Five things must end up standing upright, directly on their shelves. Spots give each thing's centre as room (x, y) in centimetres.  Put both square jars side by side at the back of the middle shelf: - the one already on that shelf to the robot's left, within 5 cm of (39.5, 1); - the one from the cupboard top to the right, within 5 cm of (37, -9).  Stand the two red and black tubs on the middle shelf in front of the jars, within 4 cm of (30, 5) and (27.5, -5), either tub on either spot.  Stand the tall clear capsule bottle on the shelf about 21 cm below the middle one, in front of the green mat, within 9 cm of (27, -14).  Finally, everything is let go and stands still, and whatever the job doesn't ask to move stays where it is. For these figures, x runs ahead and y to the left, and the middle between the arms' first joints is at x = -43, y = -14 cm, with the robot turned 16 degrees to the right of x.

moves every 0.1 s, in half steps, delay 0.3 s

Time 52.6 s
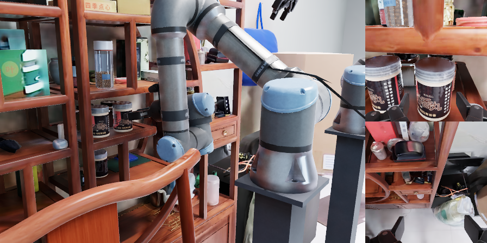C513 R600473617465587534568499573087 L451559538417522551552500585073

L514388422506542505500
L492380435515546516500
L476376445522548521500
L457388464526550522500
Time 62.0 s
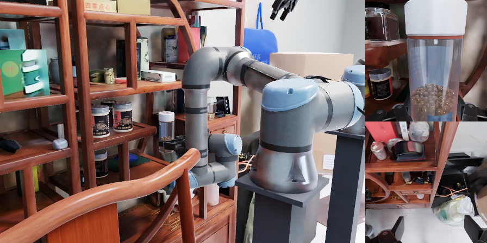C513 R600473617465587534568499573087 L477596572415512552552500585063

L439576501497506500490
L459562496
L475546495
L487536497
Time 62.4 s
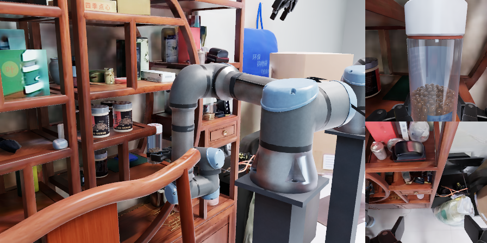C513 R600473617465587534568499573087 L464610578418512557557500582063

L494524498
L497516497
L498512499
L498508499
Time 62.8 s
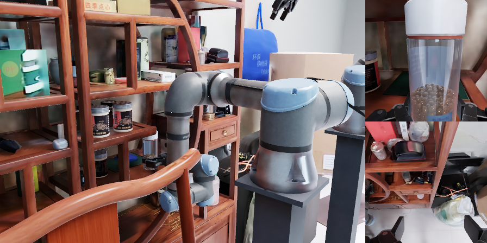C513 R600473617465587534568499573087 L461615577419512557558500582063

L498506499
L498506499
L498504499
L501504498
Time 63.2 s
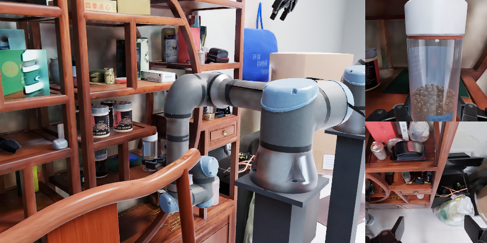C513 R600473617465587534568499573087 L460616577419513557558500582063

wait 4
L501502498500502500514
L501502498500502500514
L500502500500502500514
L498502499500500500514
L498502499500500500514
hold
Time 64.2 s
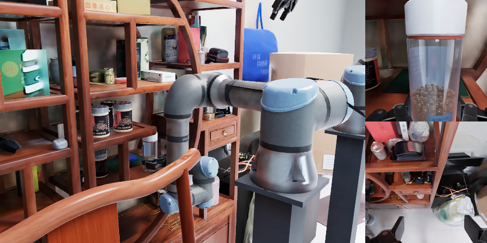C513 R600473617465587534568499573087 L461617577419512558558501581063

hold
hold
hold
L508500494
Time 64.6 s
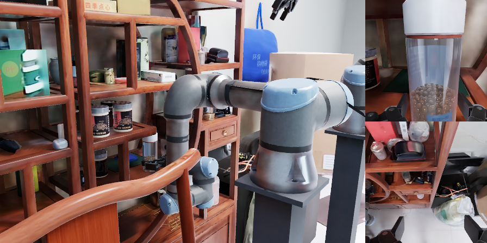C513 R600473617465587534568499573087 L461617577419513558558501581077

L516500487
L538500474
L555502463
L581496445
L602488429
L606482425
L605476426
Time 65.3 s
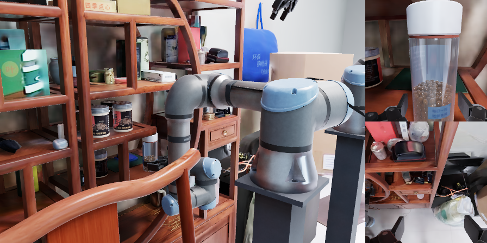C513 R600473617465587534568499573087 L464617574419512558558501581077

L585474441
L564476455
L543482471
L524488484
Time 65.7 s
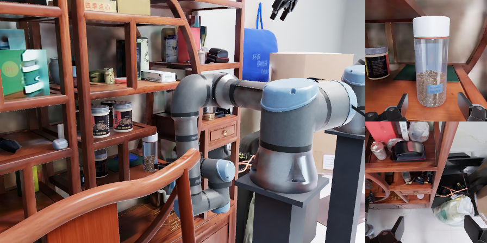C513 R600473617465587534568499573087 L476616566419513558558501581077

L512492492
L507494498
L503496500
L502496501
